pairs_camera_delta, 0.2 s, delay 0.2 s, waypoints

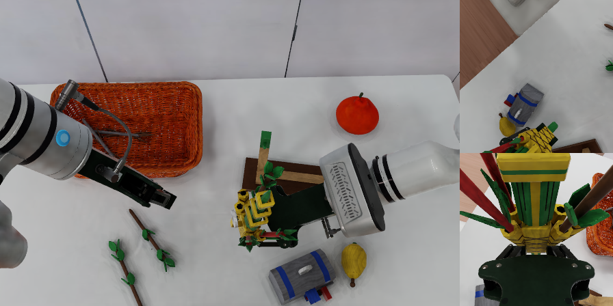R 26 108 624, -80 37 48, -24 -92 30, 24. L -85 50 515, 47 37 80, -73 -35 59, 18. Camera 764, 0 -50 -87

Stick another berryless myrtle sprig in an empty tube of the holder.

R: position x=+0 y=+1 z=+0 rotation rx=-0.1 ry=+0.0 rz=-0.1 grip=-24 | L: position x=-22 y=+25 z=+40 rotation rx=-8.3 ry=-11.9 rz=-9.5 grip=+1
